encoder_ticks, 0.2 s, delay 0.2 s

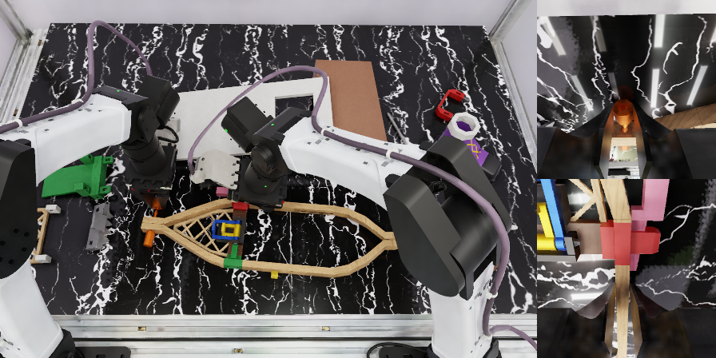R joints 43 120 87 -46 -12 -43, 291 -18 19, 0 26 -96, 100 -5 -1, 13. L joints -20 113 74 -51 0 -15, 299 193 15, 1 -1 -100, -9 -100 0, 19. Camera -10 -11 724, 45 -1 -89, 0 -100 1
2535,3416,3033,1530,1915,1559,13,1821,3337,2895,1467,2052,1883,19

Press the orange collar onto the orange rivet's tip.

2535,3416,3033,1530,1915,1559,0,1807,3280,2823,1511,2037,1867,5
